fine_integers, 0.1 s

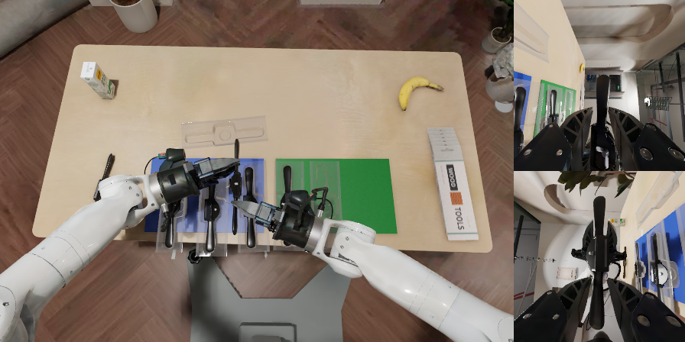R 417 91 171, 30 96 3, 4 2 -100, 24. L 509 107 174, 40 -92 0, 0 0 100, 24. Camera 293 32 854, 29 3 -96, 7 -100 -1
41676,9078,17089,-15370,2066,-2632,2353,50932,10729,17410,15495,3177,3236,2356

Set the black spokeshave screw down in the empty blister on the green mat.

41673,9078,17084,-15370,2066,-2632,0,50933,10737,17329,15424,3183,3225,4164
